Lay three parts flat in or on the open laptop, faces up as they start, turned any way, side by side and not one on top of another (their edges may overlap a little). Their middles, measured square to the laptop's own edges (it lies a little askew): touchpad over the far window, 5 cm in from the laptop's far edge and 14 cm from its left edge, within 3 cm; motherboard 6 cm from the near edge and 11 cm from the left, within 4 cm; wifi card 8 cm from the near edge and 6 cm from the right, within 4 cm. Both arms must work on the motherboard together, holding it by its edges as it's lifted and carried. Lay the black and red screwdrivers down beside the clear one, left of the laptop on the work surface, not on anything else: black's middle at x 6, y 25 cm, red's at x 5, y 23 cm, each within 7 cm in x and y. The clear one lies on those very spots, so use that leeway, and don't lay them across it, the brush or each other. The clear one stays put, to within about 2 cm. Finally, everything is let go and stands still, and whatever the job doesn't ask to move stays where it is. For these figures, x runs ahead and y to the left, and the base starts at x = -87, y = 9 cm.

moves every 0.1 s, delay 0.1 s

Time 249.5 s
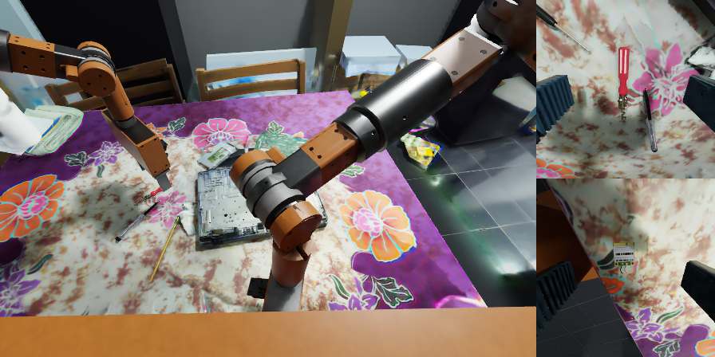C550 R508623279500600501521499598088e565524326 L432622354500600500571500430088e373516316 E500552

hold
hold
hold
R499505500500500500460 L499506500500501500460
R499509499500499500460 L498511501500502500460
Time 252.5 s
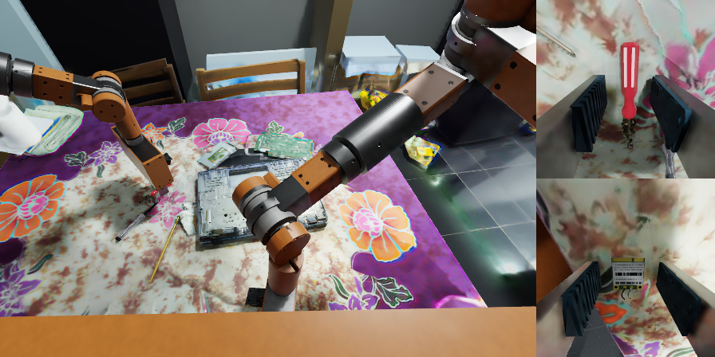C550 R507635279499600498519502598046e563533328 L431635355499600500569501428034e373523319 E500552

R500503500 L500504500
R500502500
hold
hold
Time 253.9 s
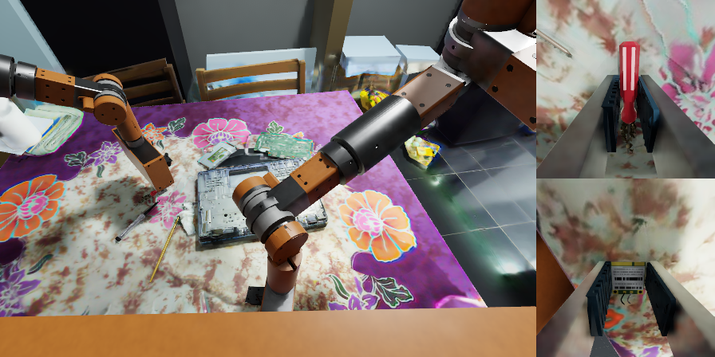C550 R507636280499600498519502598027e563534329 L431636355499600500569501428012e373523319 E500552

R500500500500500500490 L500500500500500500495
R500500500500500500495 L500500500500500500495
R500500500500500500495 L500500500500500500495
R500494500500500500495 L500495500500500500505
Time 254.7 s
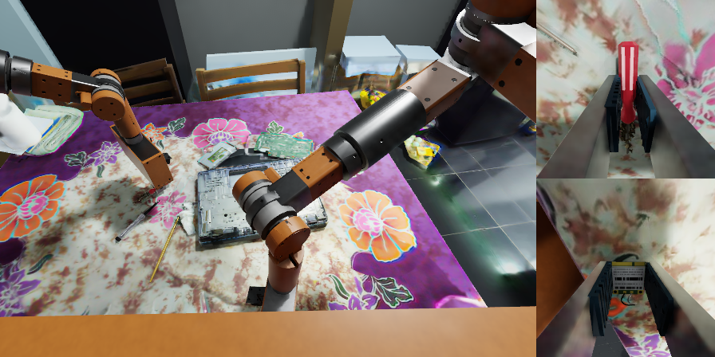C550 R508632279500600497519503598026e564532328 L431633355499600500569501428010e373522319 E500552

R499486501 L501488500
R500485500 L500488501
R500485500 L500488501
R499491501 L500492500
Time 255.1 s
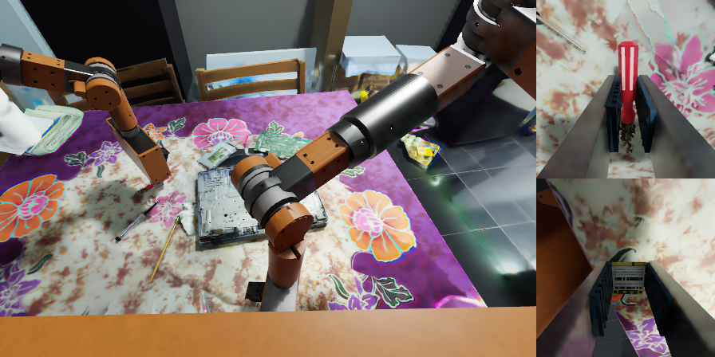C550 R508626279500600497519503598026e565528328 L431628354499600500569501428010e373519317 E500552

R499497501 L500497500
hold
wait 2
L497501497500498500500e496500498
L487503487500493500500e487499493
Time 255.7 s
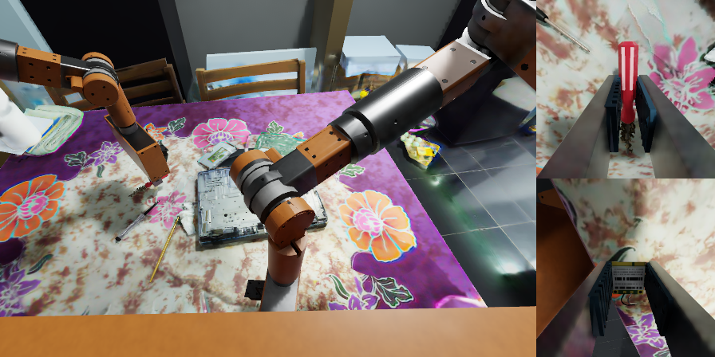C550 R508625279500600497519503598026e566527328 L431627354499600500569501428010e372518316 E500552

L479506476500487500500e477498487
L476506470500484500500e472499484
L480505470500486500500e474500484
L487503479500491499500e483500489
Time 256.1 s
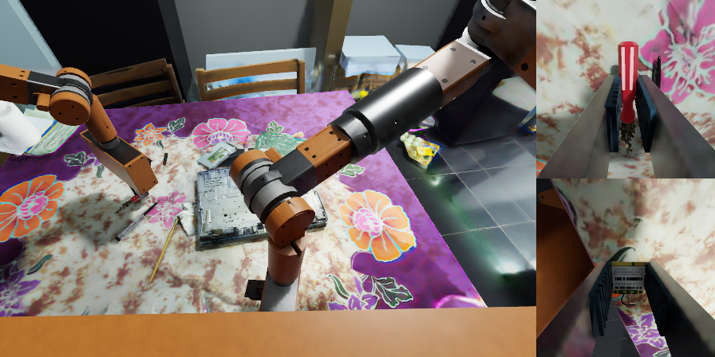C550 R508625279500600497519503598026e566527328 L423629344498600500582501442010e364518312 E500552

L495501492500496499500e493499495
hold
hold
hold
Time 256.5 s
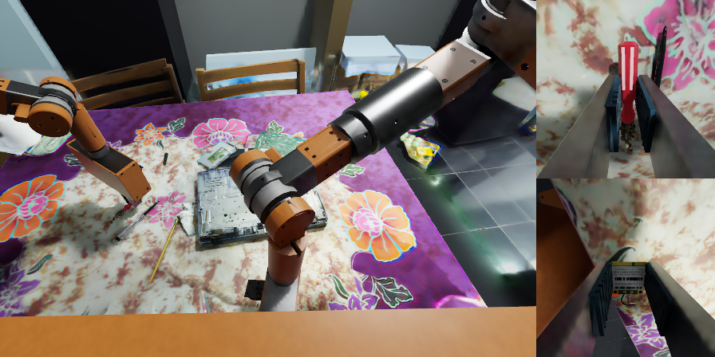C550 R507625279500600497519503598026e566527328 L421629340499600500585500447010e360518309 E500552

hold
R500500502e501500500
R499500508500499500500e504500501
R498499515501497500500e508501502
R497499523501496501500e511501503
R498499529500495501500e516501504
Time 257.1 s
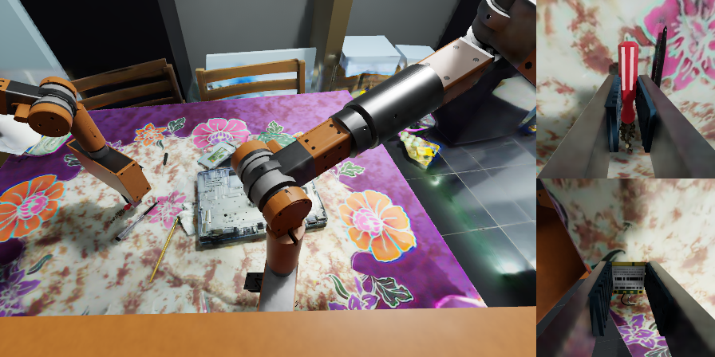C550 R507624283499600498515502599026e568527328 L421629340499600500585500447010e360518309 E500552

R499499536500495500500e518502505
R501499541500494500500e519503505
R504499545501494500500e522504505
R507499547501494500500e523504505
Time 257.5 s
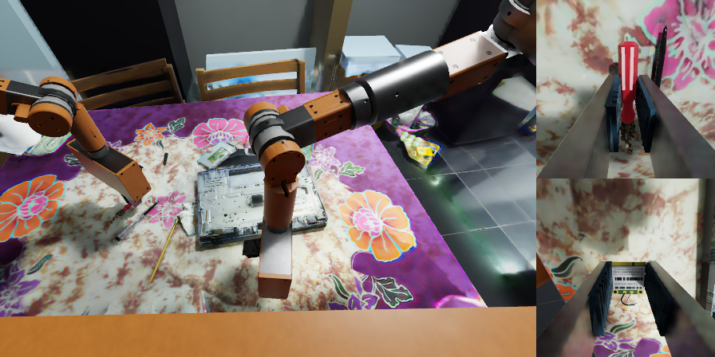C550 R506623299498600499505502600026e575527330 L421629340499600500585500447010e360518309 E500552

R510500548500493500500e524504504
R514500549500493500500e524503503
R517500547500493500500e524504503
R518500544499494500500e523504502
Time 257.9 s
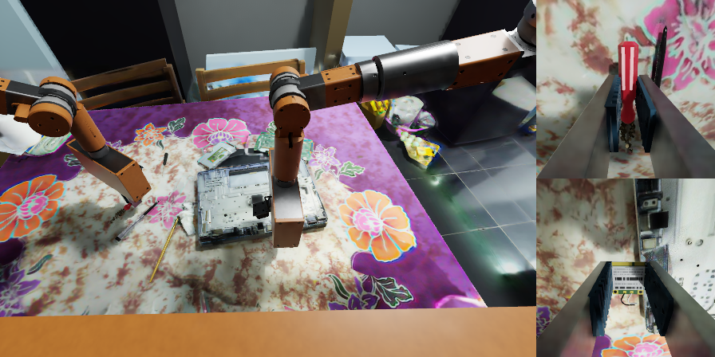C550 R510622320499600499494501600026e585529332 L421629340499600500585500447010e360518309 E500552

R520500541499494500500e521504501
R521501537500495500500e519503501
R519501532500496500500e516503501
R516501525499496500500e513503500
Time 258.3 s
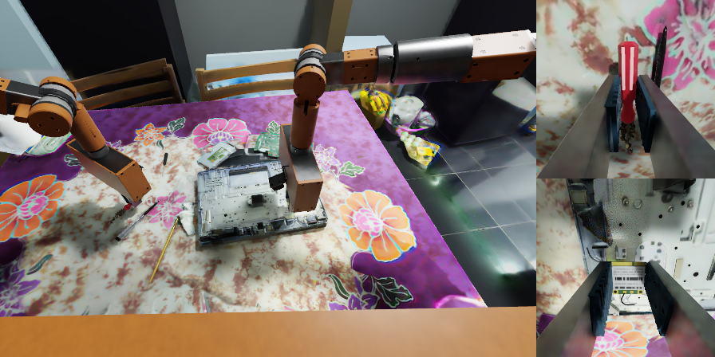C550 R518622337499600499484501599026e593530332 L421629340499600500585500447010e360518309 E500552

R513501518499497500500e509502500
R508501510e505502500
R503500504e502501500
hold
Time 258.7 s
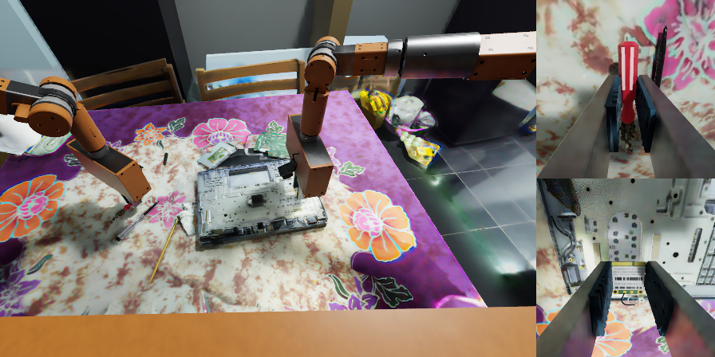C550 R522623343499600498481502598026e597531333 L421629340499600500585500447010e360518309 E500552

hold
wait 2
R500502500 L500503500
R500504500 L500505500
R500505499 L500505500
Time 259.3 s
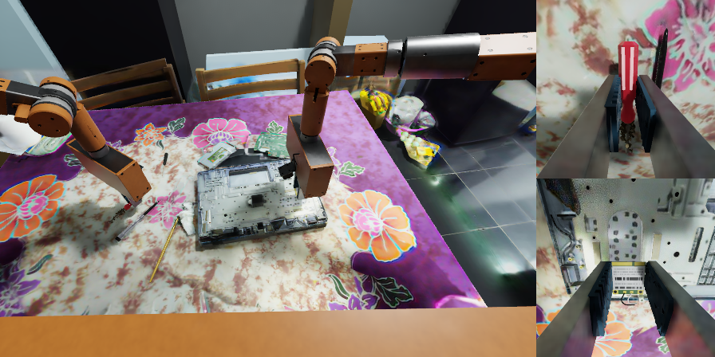C550 R522623343499600498481502598026e597531333 L421630341499600500585501447010e360518309 E500552

R500505499 L500505499
R500504500 L500505499
R500504500 L500505500
R500504500 L500505500
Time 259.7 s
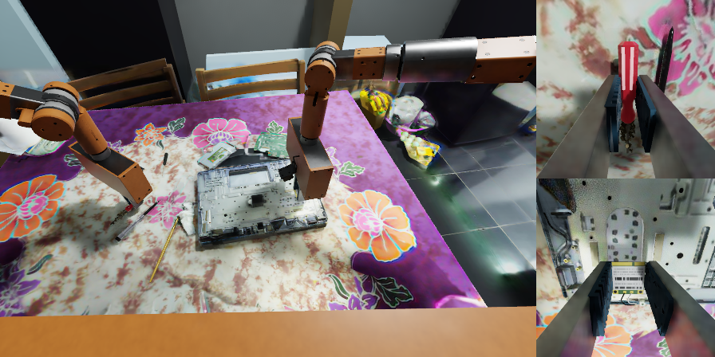C550 R522625343499600498481502598026e597532333 L421632341500600500585501447010e360519310 E500552

R500504500 L500505499
R500504500 L500505499
R500504500 L500505500
R500504500 L500505500
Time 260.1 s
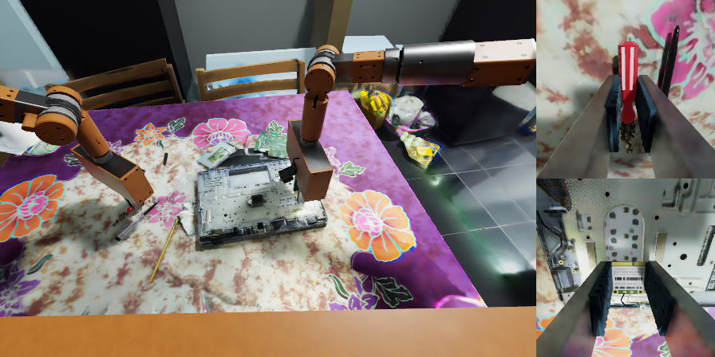C550 R523626344499600498481502598026e597533333 L421634341500600500585501447010e360520311 E500552

R500504500 L500505500
R500504500 L500504500
R500502499 L500502499
hold
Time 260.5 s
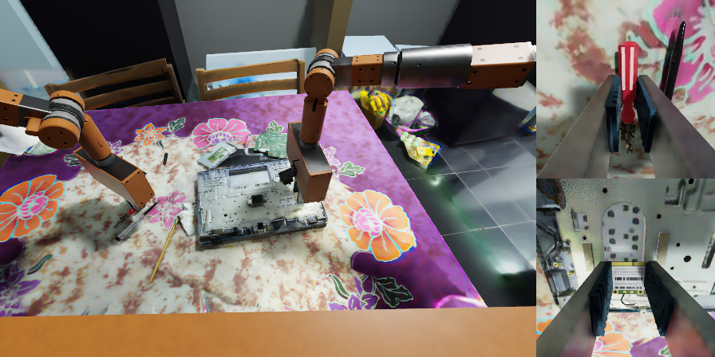C550 R523628344499600498481502598026e597534333 L421635341500600500585500447010e360521311 E500552

hold
hold
R500500500500500500514 L500501500500500500517
R500500500500500500513 L500501500500500500517
R500500500500500500507 L500500500500500500510
